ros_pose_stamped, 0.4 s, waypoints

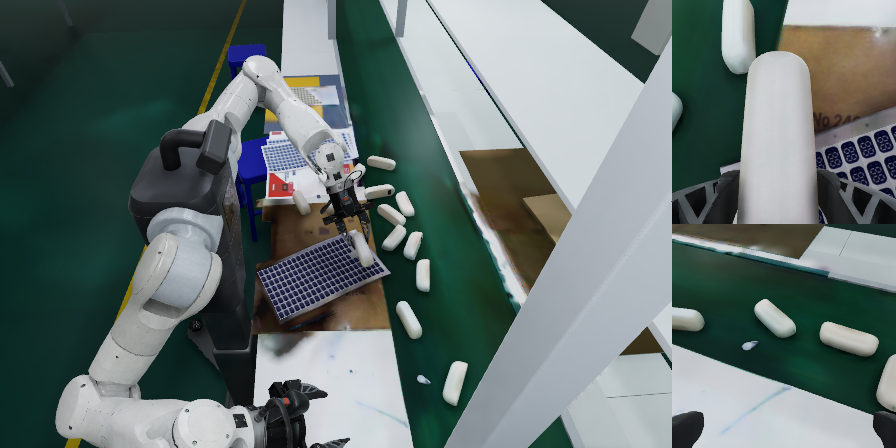R 254 -408 242, 76 31 -56, 39 -92 1, 82. L 367 106 124, 28 -53 -80, -96 -18 -22, 34. Camera 245 -683 995, 5 70 -71, 100 -7 0
right_pose: {position: {x: 0.2543, y: -0.4079, z: 0.2419}, orientation: {x: -0.867, y: -0.177, z: -0.458, w: 0.087}}
right_gripper: {position: 0.0824}
left_pose: {position: {x: 0.3670, y: 0.1058, z: 0.1237}, orientation: {x: 0.708, y: -0.630, z: 0.298, w: 0.111}}
left_gripper: {position: 0.0340}

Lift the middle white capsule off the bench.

left_pose: {position: {x: 0.3607, y: 0.0304, z: 0.1297}, orientation: {x: 0.636, y: -0.703, z: 0.286, w: 0.138}}
left_gripper: {position: 0.0227}
